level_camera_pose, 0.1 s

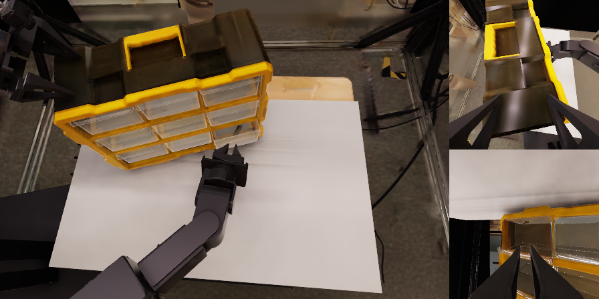R -26 615 233, 17 50 85, -98 1 19, 17. L -298 373 289, 67 74 4, 7 -1 -100, 80. Camera 703, -6 93 35, 100 7 0
R494654308517550585402501519017 L425593322567574504507499400080

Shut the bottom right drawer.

R493652311517549586402501520018 L425596322565576505507500400080
